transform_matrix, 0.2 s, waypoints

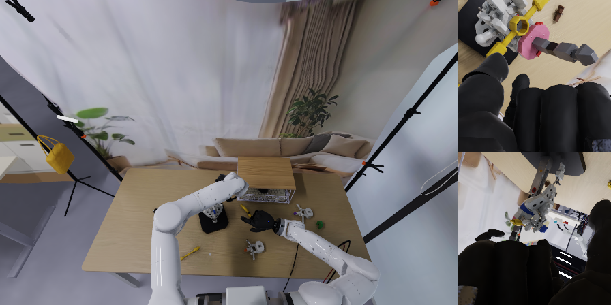R 417 -83 195, 4 72 -69, -49 -59 -64, 66, tips -21 -106 214, -4 -186 210, -20 -127 106, -7 -125 94, 13 -116 90. L 550 59 274, -29 19 -94, 94 23 -24, 21, tips -13 138 205, 3 162 198, -19 130 105, -5 128 94, 12 123 87. Camera -52 61 1270, 67 -4 -74, -5 -100 1
right matrix: 0.872 -0.488 0.044 0.417 -0.367 -0.590 0.719 -0.083 -0.325 -0.643 -0.694 0.195; gripper: 0.066; thumb: -0.021 -0.106 0.214; index: -0.004 -0.186 0.210; middle: -0.020 -0.127 0.106; ring: -0.007 -0.125 0.094; little: 0.013 -0.116 0.090
left matrix: -0.175 0.942 -0.285 0.550 0.953 0.235 0.191 0.059 0.247 -0.238 -0.939 0.274; gripper: 0.021; thumb: -0.013 0.138 0.205; index: 0.003 0.162 0.198; middle: -0.019 0.130 0.105; ring: -0.005 0.128 0.094; little: 0.012 0.123 0.087

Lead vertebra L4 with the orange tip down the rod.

right matrix: 0.783 -0.621 0.019 0.401 -0.459 -0.557 0.692 -0.101 -0.419 -0.551 -0.722 0.170; gripper: 0.069; thumb: -0.021 -0.106 0.213
left matrix: -0.174 0.943 -0.285 0.550 0.953 0.235 0.193 0.059 0.248 -0.238 -0.939 0.274; gripper: 0.024; thumb: -0.013 0.139 0.205
